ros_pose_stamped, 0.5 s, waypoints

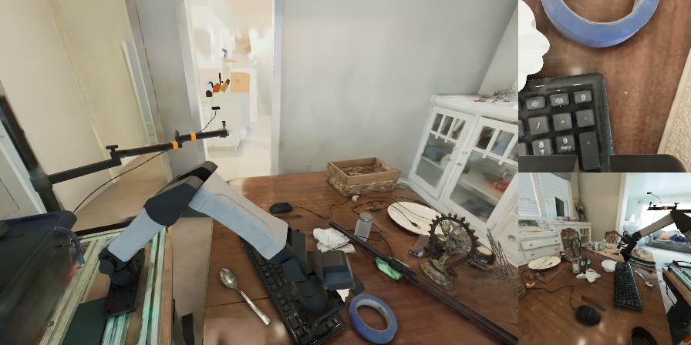R 427 -266 43, 36 -15 -92, -3 -99 15, 0. Camera 230 -485 609, 28 84 -45, 95 -32 -1
pose: {position: {x: 0.4274, y: -0.2655, z: 0.0432}, orientation: {x: 0.980, y: -0.003, z: 0.183, w: 0.077}}
gripper: {position: 0.0000}

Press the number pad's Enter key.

pose: {position: {x: 0.4223, y: -0.2639, z: 0.0492}, orientation: {x: 0.982, y: -0.007, z: 0.172, w: 0.077}}
